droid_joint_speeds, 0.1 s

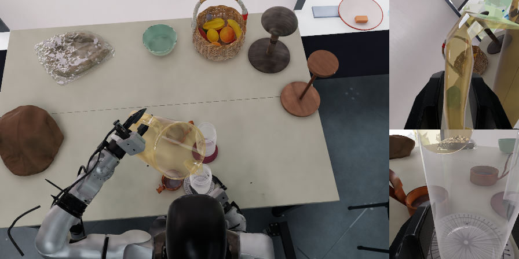R joints 23 -1 13 -16 -6 -17 31, 214 -13 60, 78 63 -1, 63 -78 0, 64. L joints -37 103 -19 -30 -63 -2 -4, 332 124 328, 80 -59 -2, -45 -58 -68, 21. Camera -3 -5 1077, 36 1 -93, -2 -100 -1

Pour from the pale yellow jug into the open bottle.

[0.00, 0.00, 0.00, 0.00, 0.00, 0.00, 0.00, 0.72, -0.52, -0.02, 0.17, -0.30, 0.22, 0.63, -0.10, 1.00]
